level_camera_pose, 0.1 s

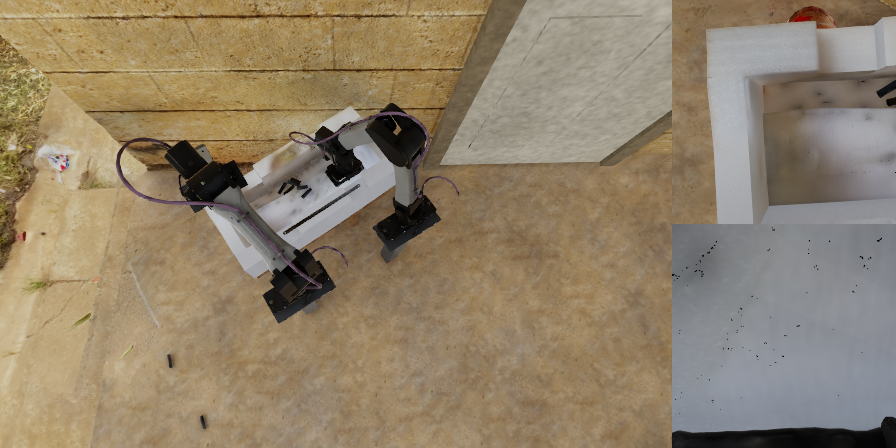R 32 1147 563, 5 100 -4, 82 -2 57, 66. L -304 826 384, -24 88 41, 85 -1 52, 90. Camera 1585, 0 95 32, 100 0 0
R508787391505600496582498557066 L424706346476588541585499552090

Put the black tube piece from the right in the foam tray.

R505789394500600501582499557061
